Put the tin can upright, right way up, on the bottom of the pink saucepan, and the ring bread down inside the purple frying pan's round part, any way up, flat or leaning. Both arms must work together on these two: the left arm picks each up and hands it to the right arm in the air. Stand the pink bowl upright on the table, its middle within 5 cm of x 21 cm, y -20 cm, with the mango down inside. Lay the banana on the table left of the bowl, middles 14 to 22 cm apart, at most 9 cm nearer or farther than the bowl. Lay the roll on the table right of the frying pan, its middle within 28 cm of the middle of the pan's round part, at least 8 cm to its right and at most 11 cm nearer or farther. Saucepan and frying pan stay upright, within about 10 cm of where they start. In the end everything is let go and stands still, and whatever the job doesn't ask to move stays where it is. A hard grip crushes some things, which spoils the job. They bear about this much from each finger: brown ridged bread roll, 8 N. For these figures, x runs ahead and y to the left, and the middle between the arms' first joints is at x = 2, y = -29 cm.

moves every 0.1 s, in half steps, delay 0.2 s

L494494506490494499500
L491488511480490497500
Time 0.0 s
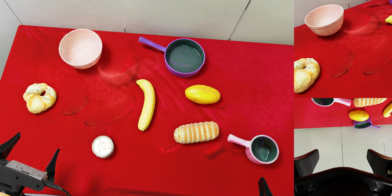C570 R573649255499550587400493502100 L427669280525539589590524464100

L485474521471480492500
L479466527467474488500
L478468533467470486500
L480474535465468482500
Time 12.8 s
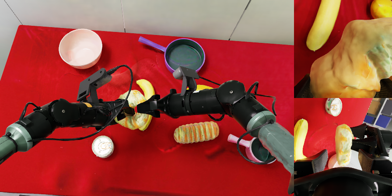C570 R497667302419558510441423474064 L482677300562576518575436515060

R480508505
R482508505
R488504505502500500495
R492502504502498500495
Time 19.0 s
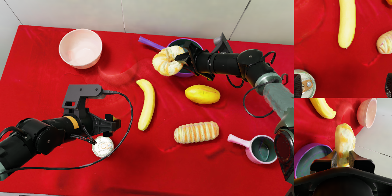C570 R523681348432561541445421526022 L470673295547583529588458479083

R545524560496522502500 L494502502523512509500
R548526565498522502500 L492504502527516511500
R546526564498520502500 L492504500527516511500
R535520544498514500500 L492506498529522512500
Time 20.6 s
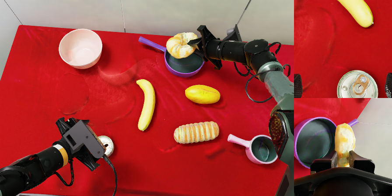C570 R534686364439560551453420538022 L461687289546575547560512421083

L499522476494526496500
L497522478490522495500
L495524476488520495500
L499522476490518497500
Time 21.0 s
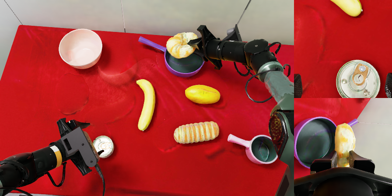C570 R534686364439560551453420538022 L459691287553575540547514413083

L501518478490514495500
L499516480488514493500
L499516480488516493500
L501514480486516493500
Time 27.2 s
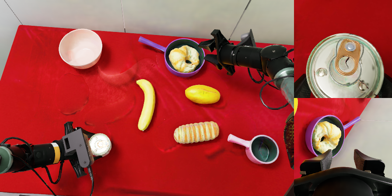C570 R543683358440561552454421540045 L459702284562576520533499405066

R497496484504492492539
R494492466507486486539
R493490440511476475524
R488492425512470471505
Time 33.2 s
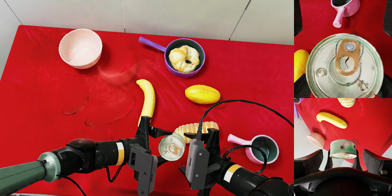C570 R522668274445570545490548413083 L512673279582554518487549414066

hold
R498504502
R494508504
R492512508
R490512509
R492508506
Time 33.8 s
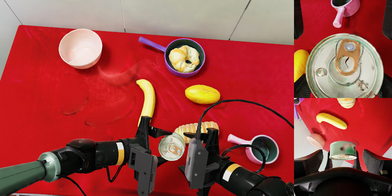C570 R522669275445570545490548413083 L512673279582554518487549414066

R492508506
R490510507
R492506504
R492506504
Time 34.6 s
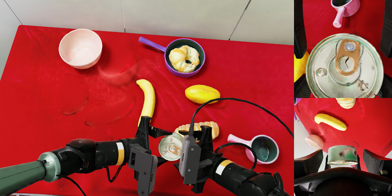C570 R519673277445571545490548413083 L512673279582554518487549414066

hold
R500500498500500500495
R500500498500500500495
R500500498500500500490
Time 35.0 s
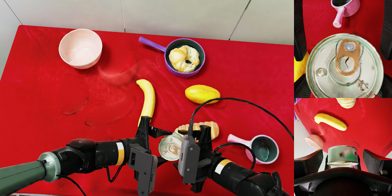C570 R519673277445571545490548413082 L512673279582554518487549414066

R500500500500500500490
R500498500500500500490
R500498500500500500490
R500498500500500500490
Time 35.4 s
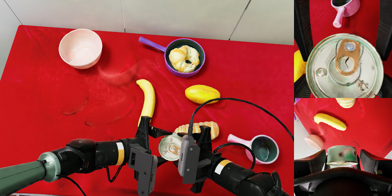C570 R519673277445571545490547413069 L512673279582554518487549414066

R500500500500500500490
R500500500500500500495
R500500500500500500495
R500500500500500500495
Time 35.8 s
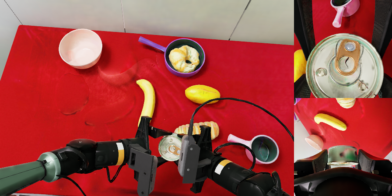C570 R519673277445571545489547413063 L512673279582554518487549414066

R500500500500500500505
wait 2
L500498502500500498517
L500498502500500498517
L500498500500502500510
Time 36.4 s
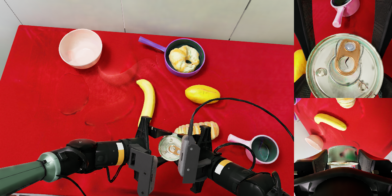C570 R519673277445571545489547413063 L512673279582554518487549414069

hold
hold
hold
hold
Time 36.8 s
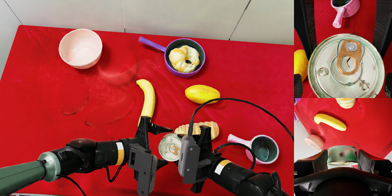C570 R519673277445571545490547413063 L512673279582554518487548413082

hold
L490492497
L478486495
R519504513506508498500 L461476490500502496500
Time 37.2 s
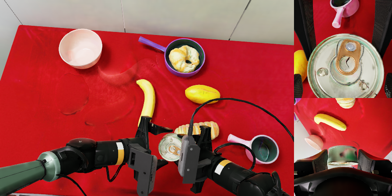C570 R519673277445571545490547413063 L512673278582554517486548413082

R540510526510516493500 L449474487500502494500
R560516539516524493500 L449474483499506490500
R573516546520530495500 L455476483497510486500
R564508542520526497500 L465480484497512486500
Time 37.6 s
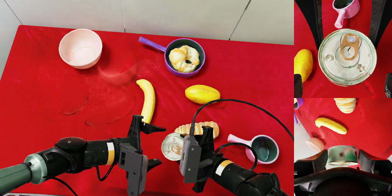C570 R522676278449572548488549414063 L506669278584552517487549414082

R566506536518528501500 L469482484497512482500
R574506534518530501500 L469482484497512480500
R568506528516526503500 L473484483497512482500
R571508522512528505500 L483490487499508488500
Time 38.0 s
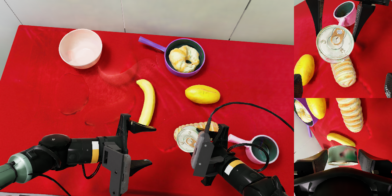C570 R533680284460570559478555420063 L501665277589544512487549413082

R577508518513530509500 L491496488502506496500
R569506512511526509500 L495502490
R569508508507528514500 L496504492
R570508506505532516500 L498502494
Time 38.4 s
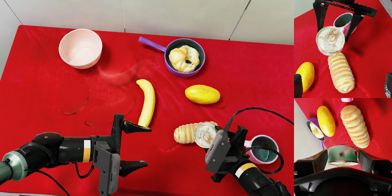C570 R546684286471567568464559427063 L498663276592539508487548413082

R554504505505526516500 L498502494
R554508505501528518500 L498502496
R562512505499532520500
R566516500495536524500
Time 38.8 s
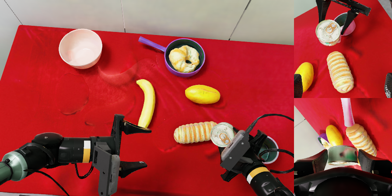C570 R558686287480565573449557436063 L498663276592539508487549414082

R566520496491536527500
R560520491492536531500
R555518487492536533500
R549516481492534533500
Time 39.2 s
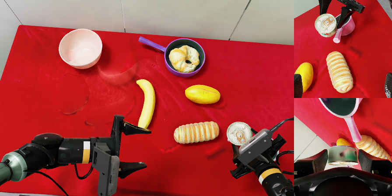C570 R570689287489565575430548447063 L498663275592539507486549414082

R545518475492534533500
R541516474494534532500
R535514474494532532500
R521508483497522526500
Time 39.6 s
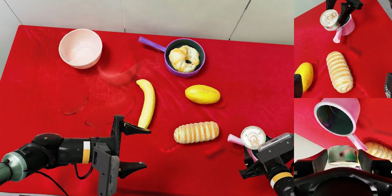C570 R580693283494568573414533462063 L498663275592539507486549414082

R515508485497518524500
R517506487497516522500
R519504489499518520500
R518500495499514516500
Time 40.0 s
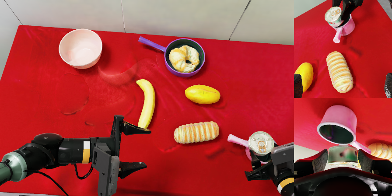C570 R584695280495570571405519474063 L498663275592539507486549414082

R514500497501510514500
R516498497501510514500
R516500497501510514500
R516500497501510516500
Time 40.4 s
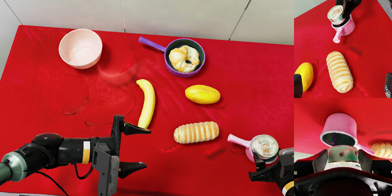C570 R587696278494571570402510482063 L498663275592539507486549414082

R514498497501510514500
R508496502503506510500
R504496504504502506500
R500496504
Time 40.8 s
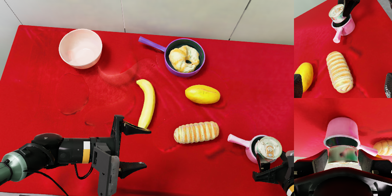C570 R589697276493572569401503488063 L498663275592539507486549414082

R500494506
R502494506
R500494504
R502496504
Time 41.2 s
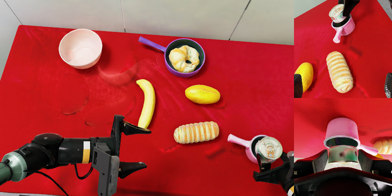C570 R589697276493571570401501488063 L498663275592539507486549414082

R502498502
R500498502
hold
hold
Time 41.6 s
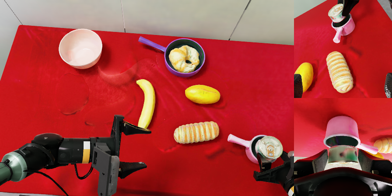C570 R590696277492570571401501488063 L498663275592539507486549414082

R502506502
R504512504500500498500
R504518504
R502520502
R500520498
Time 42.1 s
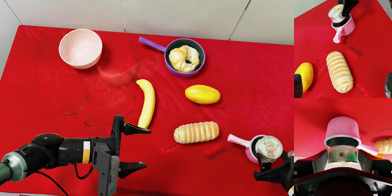C570 R590697277492570571401501488063 L498663275592539507486549414082

R496516496
R492518494
R490520495
R488520497
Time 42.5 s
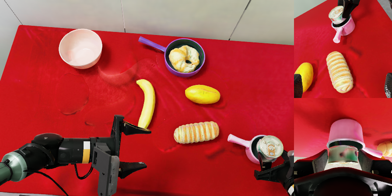C570 R592700278493570571401503488063 L498663275592539507486549414082

R490512497
R490508497
R488506495
R488506495
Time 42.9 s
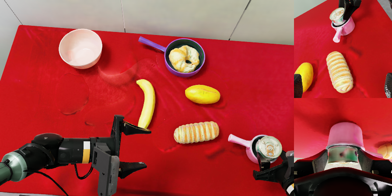C570 R592701278494570571401503488063 L498663275592539507486549414082

R488506495
R488506495
R490506495
R492506494
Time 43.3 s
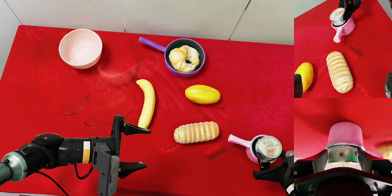C570 R592701278494570571401503488063 L498663275592539507486549414082

R496504496
hold
hold
hold
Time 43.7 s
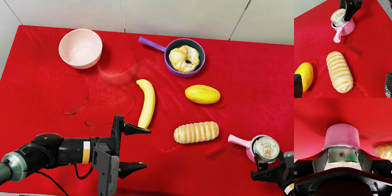C570 R590702277492570571401501488063 L498663275592539507486549414082

R502500500500500498514 L491504513506492504495
R502500500500500498511 L481508525512484507495
R502500500500500498506 L468516544521474515490
L457522560523468521490
L452526569526466527490
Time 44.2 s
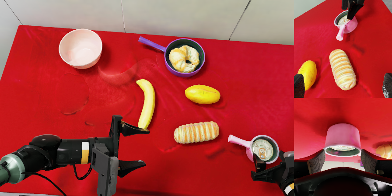C570 R590702277493570571401502488074 L496663277591540512488553416076

L450526569524466529490
R500486496502504500500 L448528571522466531490
R502472492504510500500 L444528571520466533490
R499458486506512496500 L442528571518468535490
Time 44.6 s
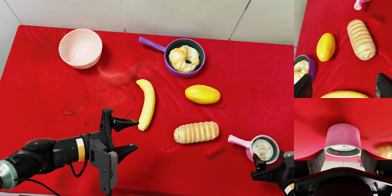C570 R590702277493570571401502488074 L490666286582547533494563423061

R497450482505510490500 L442526573516468537490
R491458486503502480508 L442524577512470537491
R487466491501496474508 L442522579508470540494
R484482497498486468500 L440526577502472540500
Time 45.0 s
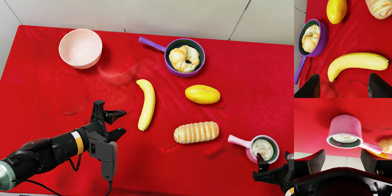C570 R590695276500567574401508494076 L481671297565557550493570429046

R478492503496478466500 L438530576498472542500
R486498503497484476500 L455524553496480530500
R486500505497482476500 L457524551494482530500
R484502509499480474500 L451526557492480533500
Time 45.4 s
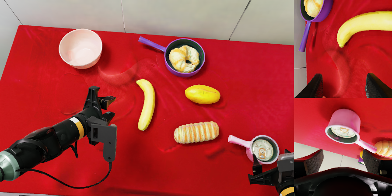C570 R587692276504568574404523484082 L473674308545566560489571430042

R488502507499484480500 L461522548492484529500
R488502509501482478500 L455524551488482529500
R483502511499478476500 L449528555482482529500
R484502509501480478500 L458524544483484525500
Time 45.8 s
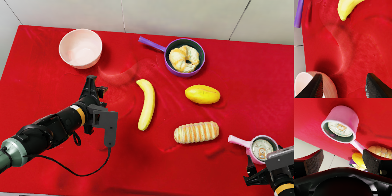C570 R584692277502569572410533471082 L466676317529573562486567427042

R486502507499480478500 L454526545479484523500
R484502509499478478500 L451528551475482523500
R486502509497480480500 L456526545477486521500
R486502509497480480500 L455526547473486520500
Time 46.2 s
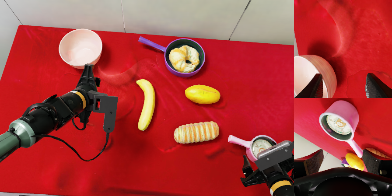C570 R580693279500570571419542459082 L460679325513581558484559421042

R485502511495478480500 L451530549469486518500
R485500513495478482500 L455528547471486514500
R487500515495478482500 L451530547468488510500
R485498519495478480500 L449530549466490506500
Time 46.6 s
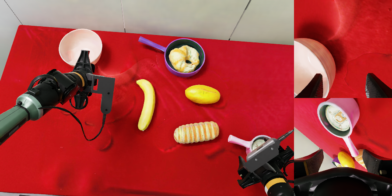C570 R576693280498571570431549447082 L453683335501588548485547413042

R485498519495478480500 L453530549466492504500
R483498521493476478500 L453530549466494500500
R479498521493474478500 L451530551466496496500
R483498519493480482500 L464526538470498494500
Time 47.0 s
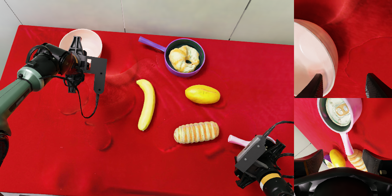C570 R572694281495574567445554436082 L444687345495594534490533406042

R479498521491478480500 L481518515480500495500
R473500524489474477500 L496512496488500499500
R465500526485470475500 L505506490492502498500
R463502526482468473500 L506504492492502498500
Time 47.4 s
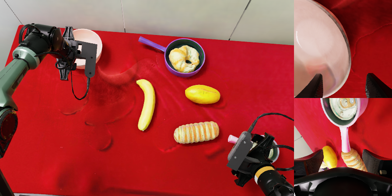C570 R568695283493579561462555426082 L438690352496597523493522403042

R460502528480470473500 L506504492494502500500
R460504528476470473500 L504506492494502500500
R456502529473472477500 L504506492
R451504527469474480500 L504504494
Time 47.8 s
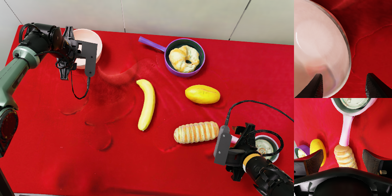C570 R561696287495586551485549414082 L438690352497598522493522403042

R447506525465476486500 L504500498
R447506523463478490500
R463502516474486493500
R465502514476488499500
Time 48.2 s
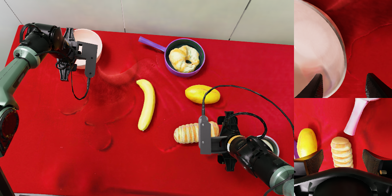C570 R553697291498594534504534406082 L438690351497598520492519402042

R469502514476490501500
R469500516478490503500
R475498511482494503500
R481498511484494505500
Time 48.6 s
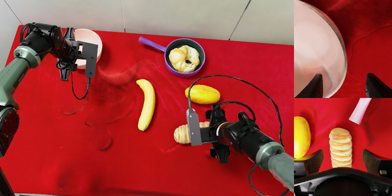C570 R547698293496598519512520403082 L438690351497598520492520402042

R483500511486496505500
R485498511486494507500
R485498511486496507500
R487498511486496507500
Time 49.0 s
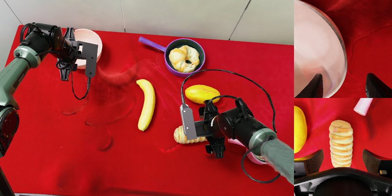C570 R543699294493599510515511402082 L438690351497598520492520402042

R488498509490498505500
R494496506494500502500
R498496506
R500496506
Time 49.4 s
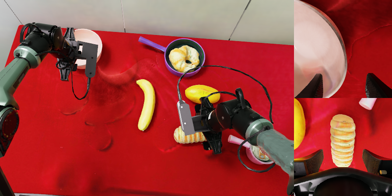C570 R541699295490599504518506402082 L438690351497598520492520402042

R502496506
R502496506
R500496506
R500496504
hold
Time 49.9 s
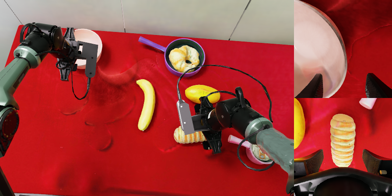C570 R540699295490599504517505402082 L438690351497598520492520402042

hold
hold
hold
hold
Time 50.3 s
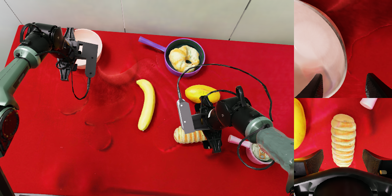C570 R541699296490599504517505402082 L438690351497598520492520402042

R498516502 L500514502
R498530502 L500528504
R496550502 L500546506
R494562502 L498558508498500500500
R496562500 L499556510
R496556498 L496548508
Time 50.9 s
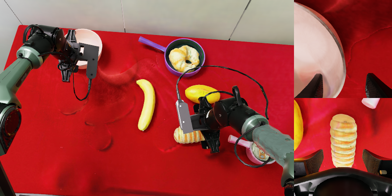C570 R540704296490599503516504401082 L438695352497598519492518402042

R496542498 L496534508
R496532498 L494526508
R498520496500498500495 L494516504502498498495
R500512496500498500495 L494510502502498498495
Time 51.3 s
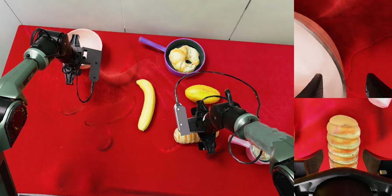C570 R540712297490599503516504401082 L439702353497598517491517402042

R500506494500498500495 L494506500502498500495
R500504496500498500495 L494506500502498500495
R500504496500498500495 L494504500502498500495
R500504496502498500495 L494504502502500500495
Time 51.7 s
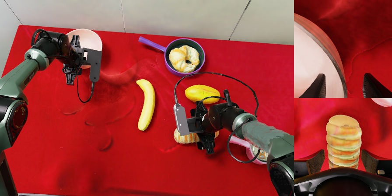C570 R539713297489599502516504401075 L439703353497598518492517402036

R500504496502498500495 L494502502502500500495
R502504496500498500495 L494500502500498500495
R500500498500500500495 L498500500500498500495
R500500498500500500495 L500500500500500500495
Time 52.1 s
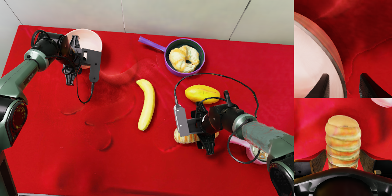C570 R540714296489599503516504401068 L438703353497598518492518402029

R500500500500500500495 L500500500500500500495
R500500498500500500495 L500500500500500500495
R500500498500500500495 L500500500500500500495
R500500500500500500495 L500500500500500500495
